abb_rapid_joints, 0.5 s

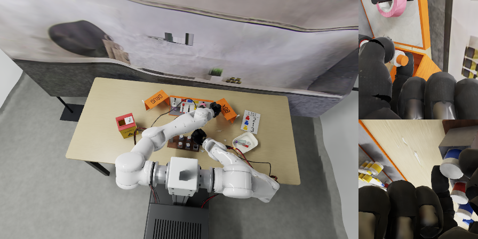R joints -86 -44 40 -108 -88 0 7, 359 -77 50, 8 5 -100, -86 -51 -10, 19, tips -36 -147 185, -18 -169 182, -25 -129 97, -21 -133 86, 2 -125 79. L joints 41 -96 -21 -56 113 -19 -19, 565 -158 129, 48 27 -83, 58 -81 8, 11, tips -27 137 199, -11 153 189, -20 121 109, -9 124 99, 0 122 84. Camera -181 10 1372, 46 3 -89, 10 -100 1
T_ROB_R: MoveAbsJ [-86.0,-43.9,39.9,-107.8,-88.3,0.0,6.6], vmax, fine, tool0;
T_ROB_R: g_MoveTo 19.5;
T_ROB_R: Set_thumb [-36.1,-146.7,184.9];
T_ROB_R: Set_index [-18.5,-169.5,182.0];
T_ROB_R: Set_middle [-25.3,-128.8,97.5];
T_ROB_R: Set_ring [-20.9,-133.5,86.4];
T_ROB_R: Set_little [2.0,-124.7,79.1];
T_ROB_L: MoveAbsJ [41.4,-96.1,-20.8,-55.8,112.9,-19.1,-18.7], vmax, fine, tool0;
T_ROB_L: g_MoveTo 11.4;
T_ROB_L: Set_thumb [-27.2,136.9,198.6];
T_ROB_L: Set_index [-10.5,152.9,189.4];
T_ROB_L: Set_middle [-20.4,121.2,109.5];
T_ROB_L: Set_ring [-8.7,123.6,99.1];
T_ROB_L: Set_little [-0.5,121.6,84.2];

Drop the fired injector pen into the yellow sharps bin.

T_ROB_R: g_MoveTo 0.0;
T_ROB_R: Set_index [-18.7,-169.8,182.2];
T_ROB_R: Set_middle [-25.4,-128.9,97.4];
T_ROB_R: Set_little [2.1,-124.6,79.3];
T_ROB_L: MoveAbsJ [41.5,-90.1,-25.0,-71.5,108.7,-25.4,-28.2], vmax, fine, tool0;
T_ROB_L: g_MoveTo 0.0;
T_ROB_L: Set_thumb [-27.5,136.8,198.6];
T_ROB_L: Set_index [-10.6,153.1,189.5];
T_ROB_L: Set_ring [-8.7,123.6,99.0];
